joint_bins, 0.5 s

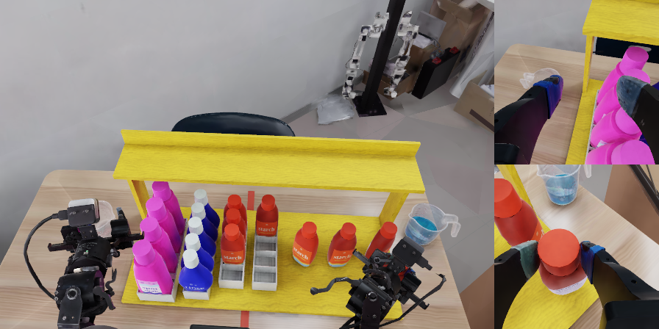R joints -5 5 16 103 5 -30 -31, 309 -337 175, 64 -57 -52, -67 -74 -1, 33. L joints 9 -25 -21 128 -26 9 44, 322 280 312, 93 18 -31, 19 -98 1, 47. Camera -79 -25 940, 65 4 -76, 5 -100 0

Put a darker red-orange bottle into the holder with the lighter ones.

82 141 132 173 159 176 129 0 128 128 128 128 128 128 128 134
